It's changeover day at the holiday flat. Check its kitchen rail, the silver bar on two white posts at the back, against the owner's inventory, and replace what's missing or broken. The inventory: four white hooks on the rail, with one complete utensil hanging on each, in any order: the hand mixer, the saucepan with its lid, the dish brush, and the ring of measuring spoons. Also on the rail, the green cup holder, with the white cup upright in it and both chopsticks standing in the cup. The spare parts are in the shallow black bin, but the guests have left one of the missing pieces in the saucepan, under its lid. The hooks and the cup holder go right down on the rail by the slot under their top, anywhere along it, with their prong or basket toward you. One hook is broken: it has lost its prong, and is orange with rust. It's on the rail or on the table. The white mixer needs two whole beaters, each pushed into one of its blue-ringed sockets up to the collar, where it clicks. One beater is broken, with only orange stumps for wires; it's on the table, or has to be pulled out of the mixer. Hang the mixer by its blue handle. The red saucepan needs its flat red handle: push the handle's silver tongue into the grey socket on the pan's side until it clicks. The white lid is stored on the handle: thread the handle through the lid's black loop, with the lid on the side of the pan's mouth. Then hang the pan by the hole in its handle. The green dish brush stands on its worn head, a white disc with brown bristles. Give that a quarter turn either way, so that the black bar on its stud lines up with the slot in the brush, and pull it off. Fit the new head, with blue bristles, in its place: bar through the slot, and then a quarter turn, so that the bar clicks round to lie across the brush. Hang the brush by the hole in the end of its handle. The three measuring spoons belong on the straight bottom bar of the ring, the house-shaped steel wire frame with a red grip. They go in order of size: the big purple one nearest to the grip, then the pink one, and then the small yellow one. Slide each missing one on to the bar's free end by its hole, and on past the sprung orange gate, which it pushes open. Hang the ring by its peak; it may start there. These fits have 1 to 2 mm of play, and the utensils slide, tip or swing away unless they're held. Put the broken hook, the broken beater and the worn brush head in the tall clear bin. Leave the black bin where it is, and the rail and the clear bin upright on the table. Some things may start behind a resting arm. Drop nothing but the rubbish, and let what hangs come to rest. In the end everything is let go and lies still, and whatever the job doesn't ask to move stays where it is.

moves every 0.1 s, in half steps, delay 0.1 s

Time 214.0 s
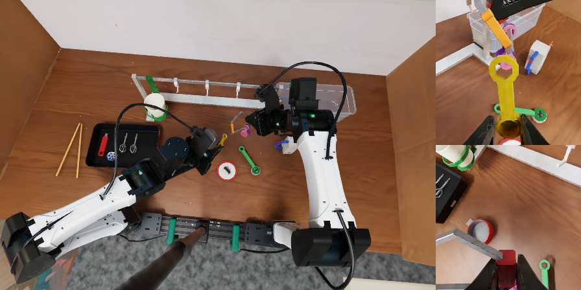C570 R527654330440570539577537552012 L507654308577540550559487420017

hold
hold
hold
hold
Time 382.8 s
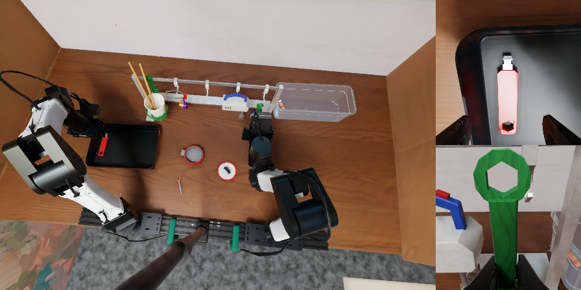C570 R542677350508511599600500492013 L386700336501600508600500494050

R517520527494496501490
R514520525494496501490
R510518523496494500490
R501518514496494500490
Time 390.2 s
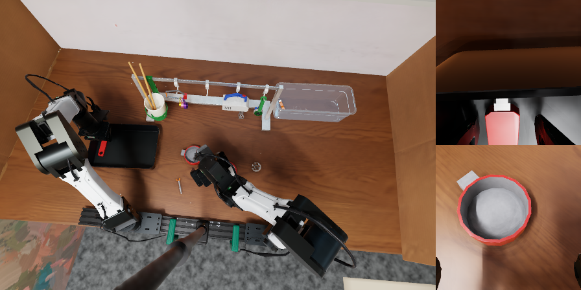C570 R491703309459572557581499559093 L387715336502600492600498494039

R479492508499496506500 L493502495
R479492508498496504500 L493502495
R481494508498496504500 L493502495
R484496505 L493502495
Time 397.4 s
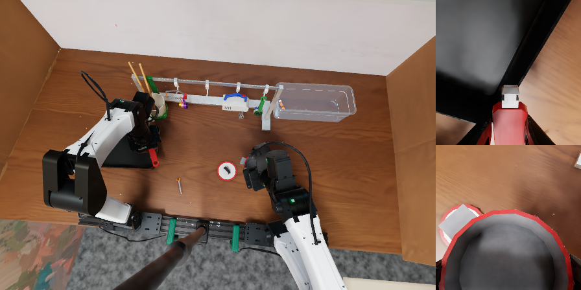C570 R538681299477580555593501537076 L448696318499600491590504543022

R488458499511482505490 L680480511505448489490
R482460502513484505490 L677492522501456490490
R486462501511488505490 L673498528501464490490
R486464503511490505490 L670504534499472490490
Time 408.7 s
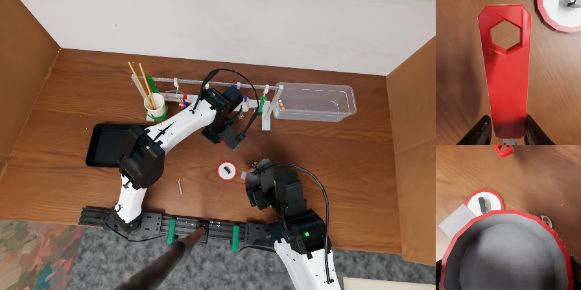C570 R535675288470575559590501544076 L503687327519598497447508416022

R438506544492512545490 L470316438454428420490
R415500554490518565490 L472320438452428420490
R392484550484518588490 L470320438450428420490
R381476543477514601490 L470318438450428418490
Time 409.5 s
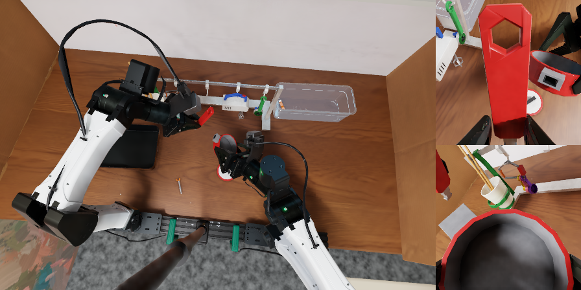C570 R503653309430522569561569540076 L489634318583555513524485404022

R403452451443462600490 L457336428441440423490
R412452438438452594490 L459360425439444427490
R427460426437444580490 L474432432445464451490
R436470422438438570490 L488494441455480470490
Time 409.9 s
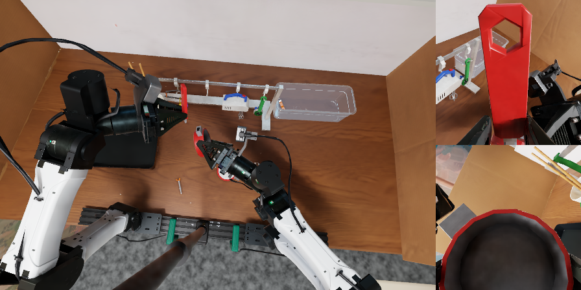C570 R488636302415485551505593536076 L483609310591525532540457419022

R454494432446446549490 L495520468471490487490
R463516447451454531490 L496514482483492494490
R475534470461470512490 L499498484495496494490
R484536481474480502490 L498492482
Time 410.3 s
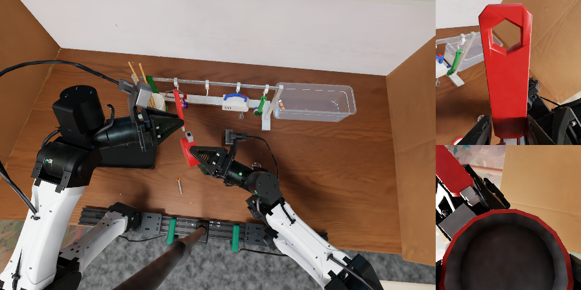C570 R482629294411470535474595516076 L482612309591525534542444428022

R489536487484488497490 L498490480
R491534489487492495490 L498490480
R491534491491494493490 L499492484
R491534491491494493490 L499496492
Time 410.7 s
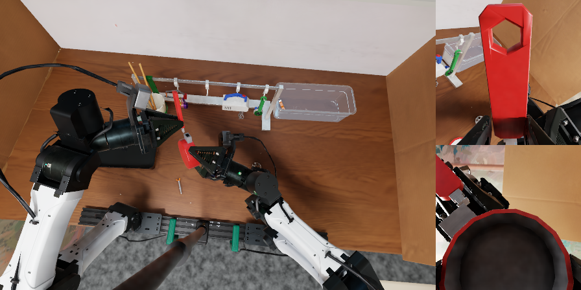C570 R481630293411470534473595512076 L482611306591524534541445427022

R493528493493496495490
R496518496496496496490
R496510498
R498506500
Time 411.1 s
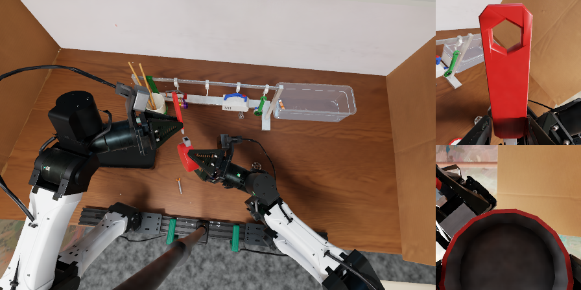C570 R481633292409473533474596509076 L482611306591523534541445427022

hold
hold
hold
hold
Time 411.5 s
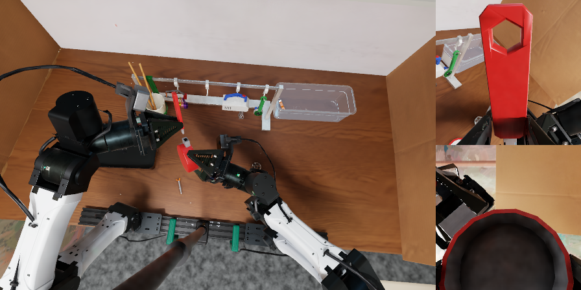C570 R481634292409473532475596508076 L482611306591523534541445427022

hold
L502512496498496504490
L503522494497492506490
L500518496496492504490
L496510500496492502490
L496504502
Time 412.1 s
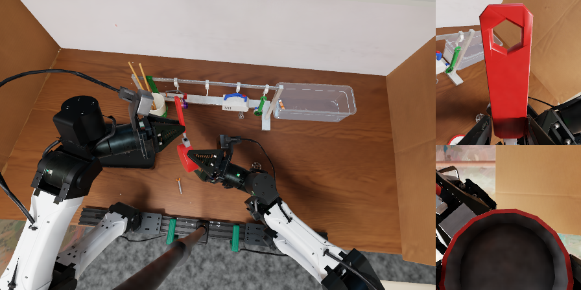C570 R481634292409473532475596508076 L483613305590526536544445429022

L498504502
hold
hold
hold
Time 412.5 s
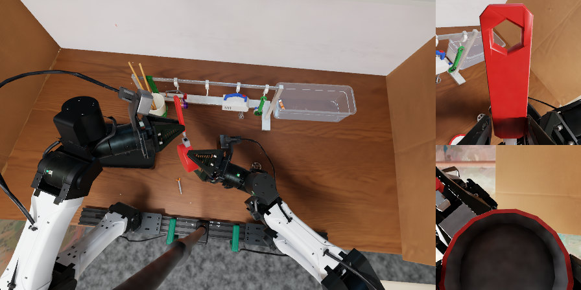C570 R481634292409473532475596508076 L483614306589526537545445430022

hold
L500506496
L499510494
L499508494
hold
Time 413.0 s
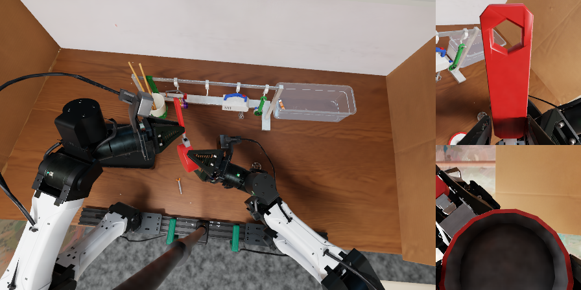C570 R481634292409473532475596508076 L482615305589527537545444430022

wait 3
L502500502
L504500502
hold
hold
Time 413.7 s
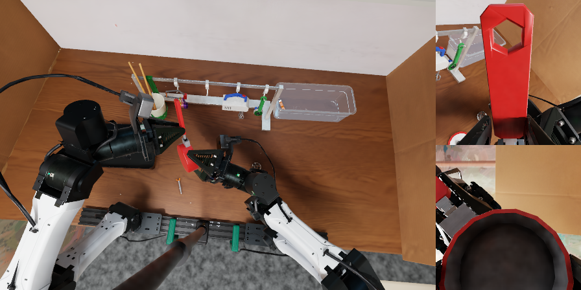C570 R481634292409473532475596508076 L483615304589526536545445430022

hold
hold
L502502500
L502504498
L502506498
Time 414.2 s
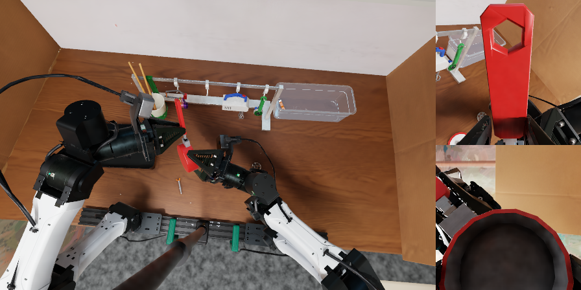C570 R481634292409473532475596508076 L483616305589527536545444430022

L500504496
L500504496
L502504496
L501508494
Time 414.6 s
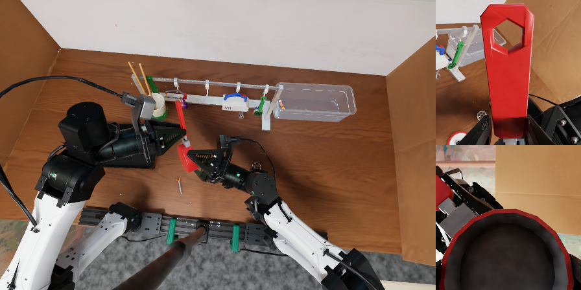C570 R481634292409474532475596508076 L483617304589526537545445430022

L501512490
L503516488
L503518488
R500496500 L501512492
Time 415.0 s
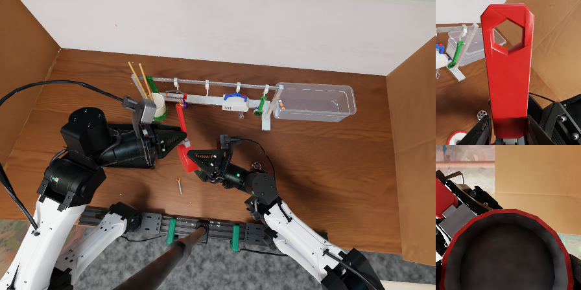C570 R481634292409474532475597508076 L483618303589526538545446430022

R500496500 L501510494
R500494500 L504508498
R500496502 L504508498
R500494502 L504508498
R500496502 L504508498
R500496500 L504508498
R500496502 L504508498
R500496502 L502506498
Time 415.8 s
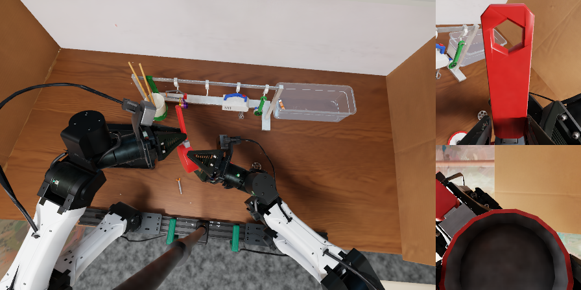C570 R481634292409474532475597508076 L484619302589526538546445430022

R500496500
R500496498
R500496498
R500496498
R500496498
R500496500
R500496500
R500496500
R500496500 L500498498
R500496500 L502498496
R500496500502500500519 L502498496
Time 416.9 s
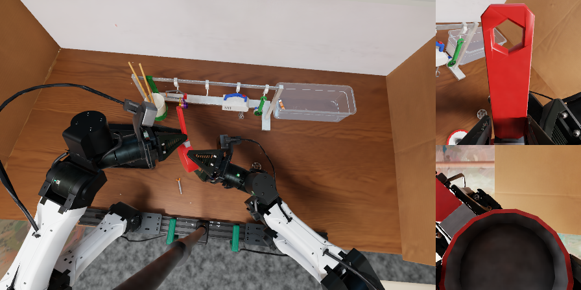C570 R481634292409474532475597508076 L484619302589526537545445430022

R500496500502500500519
R500496500502500500516
L499494506
L499494508
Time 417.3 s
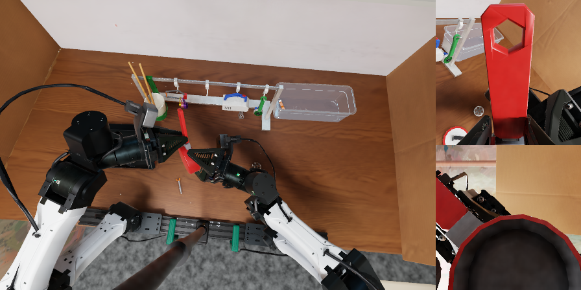C570 R480633292409473532475596509093 L484620301590527535544444430022

L499494506
L497494506
L497496506
R518500494500502502500 L499496506
R535496489502504502500 L498498504
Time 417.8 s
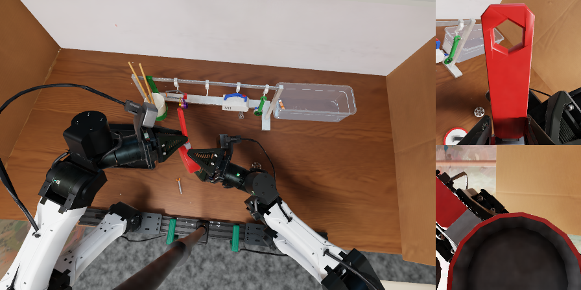C570 R481633292409473532474596510093 L484619301590526536544444430022

R553508483
R563522482
R557532483494500501500
R545540484490496499500
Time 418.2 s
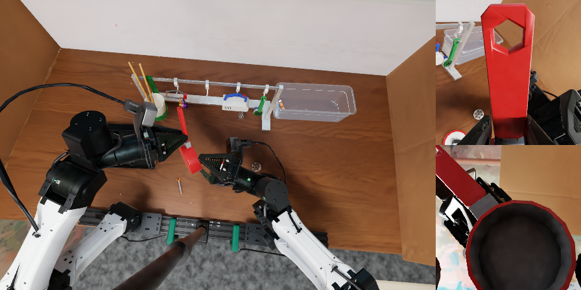C570 R490632289410471533474596514094 L484619301590526536544444430022

R523538490488494497500
R507538493487494495500
R500532496488496497500 L502496498
R502532500488498497500 L502496498
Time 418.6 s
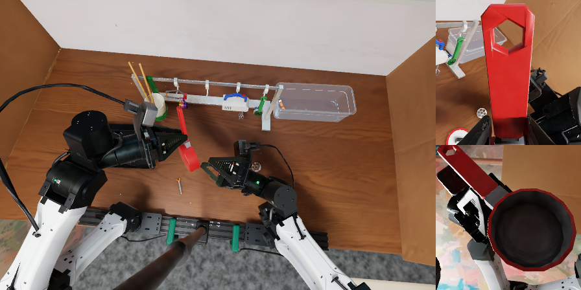C570 R493633287410471531474595514094 L484620302589527537546444431022

R500532502488498497500
R500532504488498497500 L500496498
R500524504490500499500
R502512502
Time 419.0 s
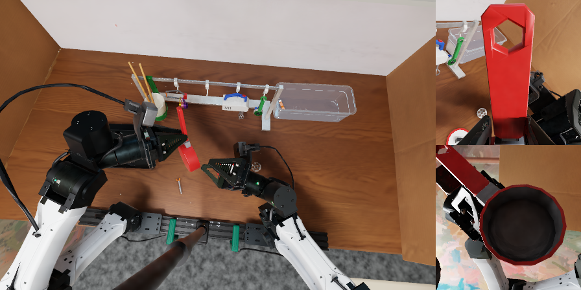C570 R493636287409473531475596510094 L484620302589527537546444430022

R502504502 L502496498
hold
hold
hold
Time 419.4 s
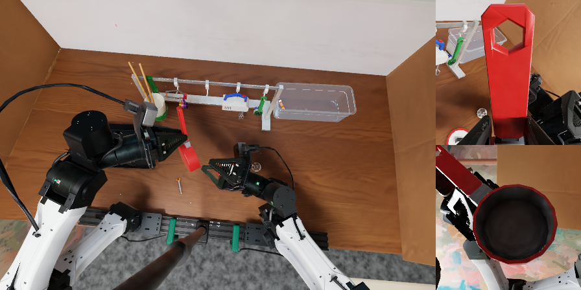C570 R493637287409473532474596509094 L484620302589527537546445430022

hold
R504488520504510496500
R508478539507518489500
R516494583505536471500 L506518499497504512490
R525500616508552455500 L512540499492506525490
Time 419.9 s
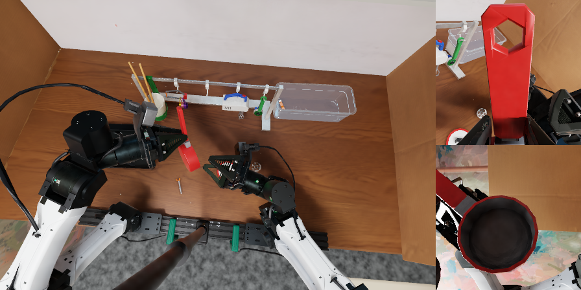C570 R494640293409483539483599503094 L484620301589528536546444431022

R545514622512558439500 L519588488489510549490
R561520619519558426500 L521634486488512567490
R581518593522548414500 L516676482488514583490
R591520574521538406500 L508700483487514594490
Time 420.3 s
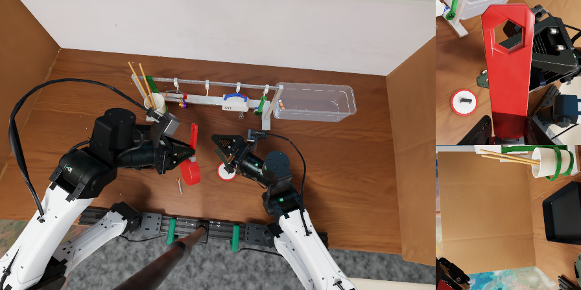C570 R505654310427528562527596489094 L490644295574565516556452433022

R603516545517524400500 L509692487491512593490
R609520522510514397500 L509682493493510593490
R616518491503500397500 L503686488491510595490
R618514471494490396500 L497688484489512595490
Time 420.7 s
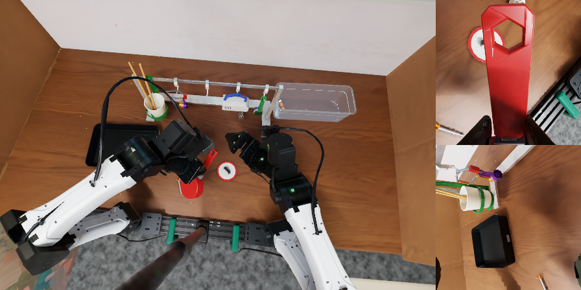C570 R523664308454566559569569477094 L494676289533594499565476428022

R617502445485476401500 L497672486490510587490
R618494429479466404500 L497658486491508581490
R609480422476460414500 L498622496497504558490
R601472418473454422500 L499594506502502538490
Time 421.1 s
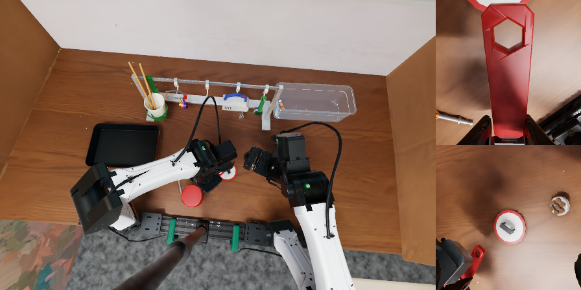C570 R539667293479590538592531476094 L495700285496599488565494424022

R579470440480460440500 L500566518506498520490
R561472460488466455500 L506554524507498511490
R539476484495478470500 L501536516507498509490
R524480498500486482500 L495520509505498508490
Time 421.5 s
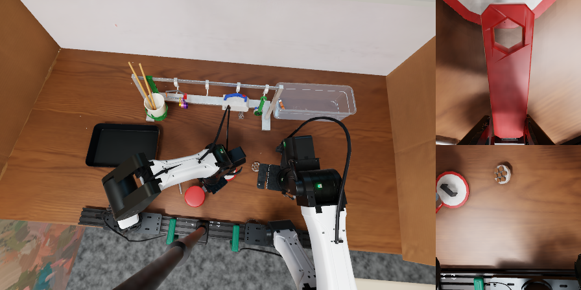C570 R549664283496597525599507490094 L496709287489599488565498424022

R514482503503492488500 L491510507507496505490
R510484501503494492500 L493508507507496505490
R508484501503496494500 L490506505505496506490
R506484501501496494500 L488506503505498506490
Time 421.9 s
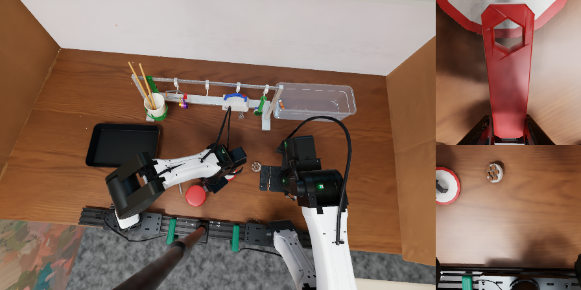C570 R550663283498597525600504493094 L497710287489599489565499424022

R506488501 L490506503503498506490
R504492502 L490506501
L492506499
L494506497
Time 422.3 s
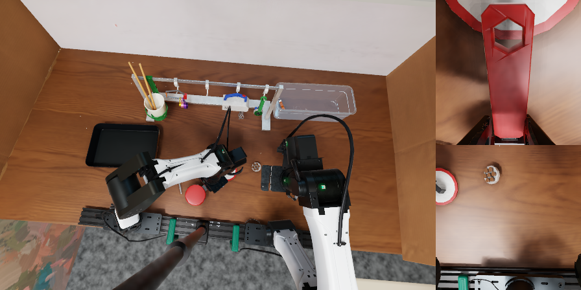C570 R551662283500597526600502494094 L496710288488599491566501425022

L496504496
L496504496
L496504496
L496502496
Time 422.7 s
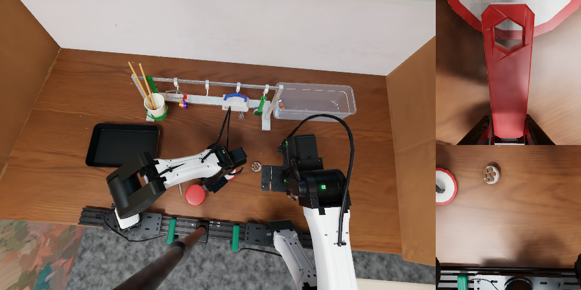C570 R551661283500597526600501494094 L496710288487599491566502425022

L496502496
L496502496
L496502498
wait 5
L506502503
L513504505498502498490
L517506508
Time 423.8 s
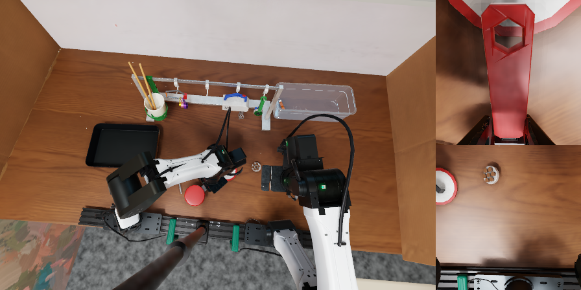C570 R551661283500597526600501494094 L495711287486599490566502425022

L523504512496502496490
L525498514497502494490
L527492514499502492490
L523490512501502492490
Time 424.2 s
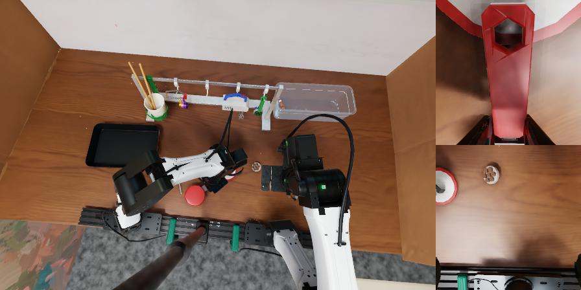C570 R551661283500597526600501494094 L496713288484598489565502424022

L523490510501502492490
L521490510501500492490
L521490510499500492490
L517492508499500494490
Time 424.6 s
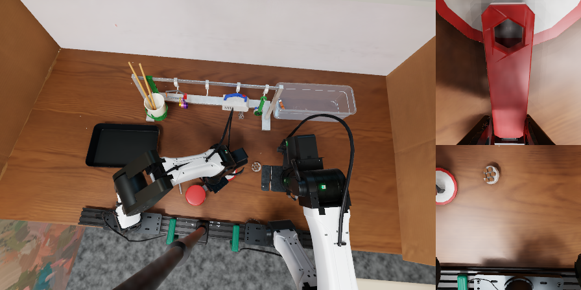C570 R551661283500597526600501494094 L497712288486598490565501424022

L511496505
L502500504
hold
hold
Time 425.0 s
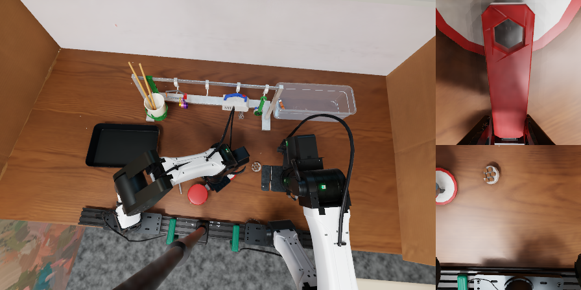C570 R551661283500597526600501494094 L498712288487599489565500424022

hold
hold
hold
L505500506502500500490
L507500509504500502490
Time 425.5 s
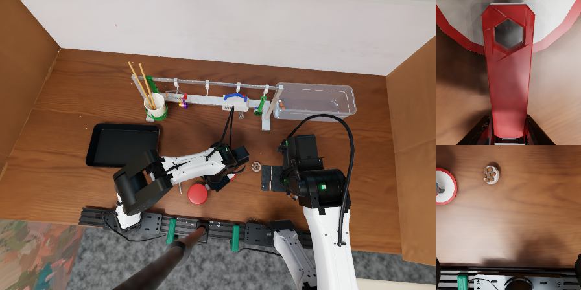C570 R551661283500597526600501494094 L499712289488599489565500424022

L511500515
L516502519
L518502522
L520502524
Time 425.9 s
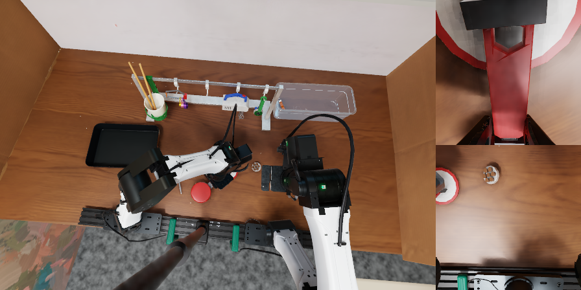C570 R551661283500597526600501494094 L502712291489599490565500424022

L523502526
L523502526
L523502528
L523502528
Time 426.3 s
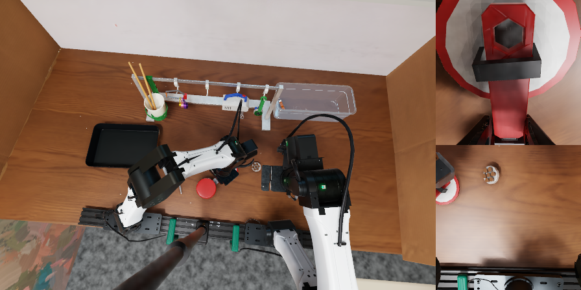C570 R551661283500597526600501494094 L507713295489599489565499424022

L523502528
L523502526
L520502524
L516502523
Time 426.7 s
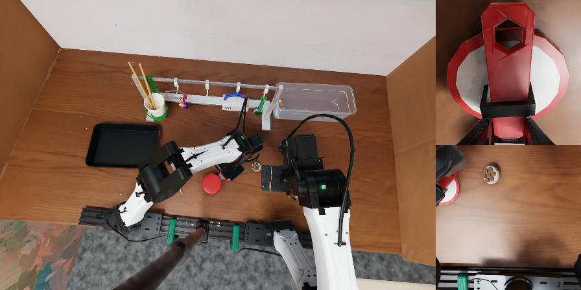C570 R551661283500597526600501494094 L512713299489599489565499424022

L507502515
L499502508
L494500505
L494500503
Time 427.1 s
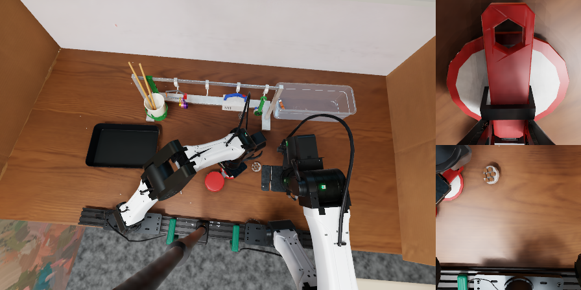C570 R551661283500597526600501494094 L514713301489599489565499424022

L494500505
L494502503
L494502505
L496500502
hold
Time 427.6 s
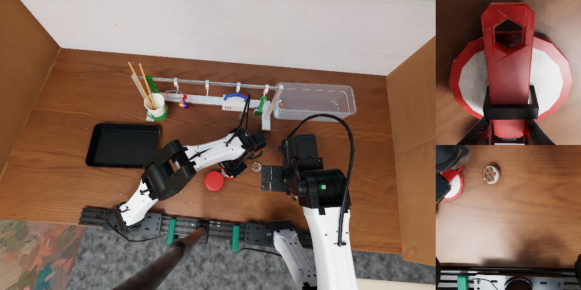C570 R551661283500597526600501494094 L513713301488599490565501424022

hold
hold
hold
L497482494509502489490
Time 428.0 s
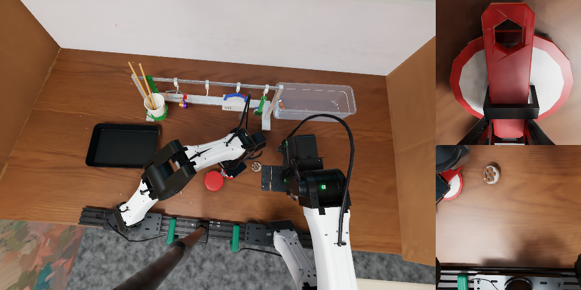C570 R551661283500597526600501494094 L513713301487599491565501424022

L495462486516504482490
L488438483524504474490
L493414491531502465490
L500392496540496456490
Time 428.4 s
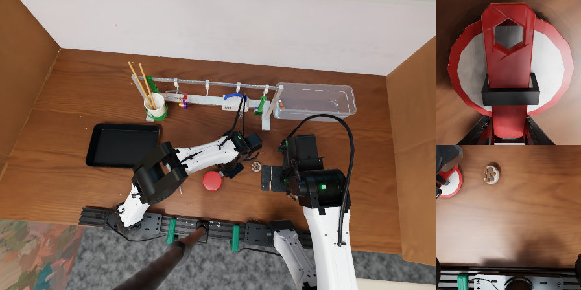C570 R551661283500597526600501494094 L513708302499600501564501423022

L494382501546492456490
L497352534554468455490
L500328568562446454490
L493328593564428458490
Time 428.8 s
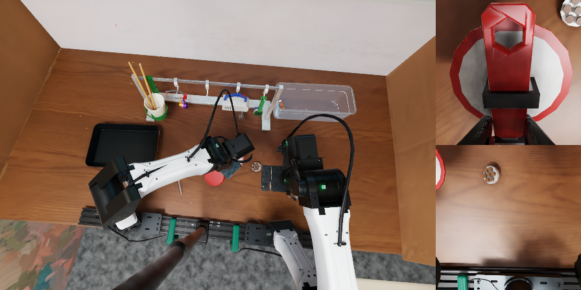C570 R551661283500597526600501494094 L514684310523591534575506435022

L484336604565418460490
L484340608567414462490
L482340608567414462490
L482360588557428467490
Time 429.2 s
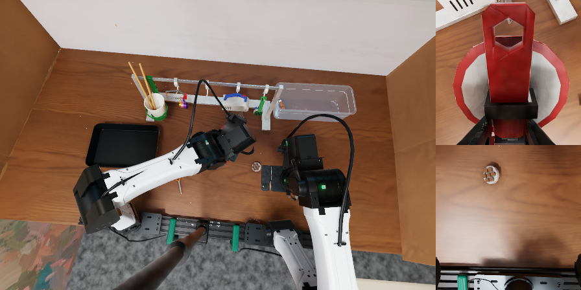C570 R551661283500597526600501494094 L513665325517574565594508466022

L480394566546444474490
L483444538529464483490
L490468519517478490490
L497476508511488491490
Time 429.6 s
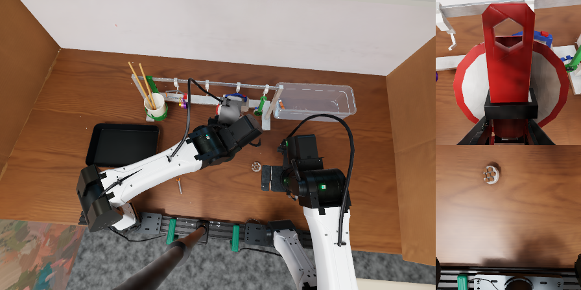C570 R551661283500597526600501494094 L511654333507561579599504487022

L500478502507492491490
L502480500505494493490
L502480500505496493490
L500486500506498495490
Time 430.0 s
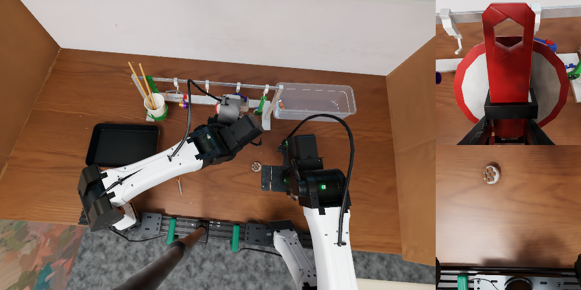C570 R551661283500597526600501494094 L511652334506559581600503491022

L500492498
L500496498
L500498496
L500498496
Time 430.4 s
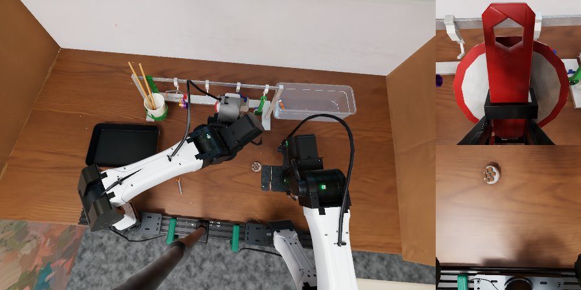C570 R551661283500597526600501494094 L511651334506558582600502491022

L499498494
L500500496
L498500496
L496500498
L496500496
L496500496
